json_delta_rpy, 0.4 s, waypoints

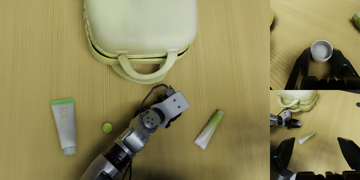R 170 -276 262, 72 34 -60, 38 -92 -7, 82. L 312 -83 9, 45 -72 -53, -84 -54 1, 37. Camera 148 200 841, 23 -18 -96, -1 -98 19

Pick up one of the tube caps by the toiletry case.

{"right": {"position": {"x": 0.4, "y": 0.0, "z": 0.1}, "rotation": {"roll": -1.3, "pitch": -3.4, "yaw": 2.3}}, "left": {"position": {"x": -1.9, "y": 3.5, "z": 23.5}, "rotation": {"roll": -0.8, "pitch": 0.7, "yaw": -0.1}, "grip": 0.00}}
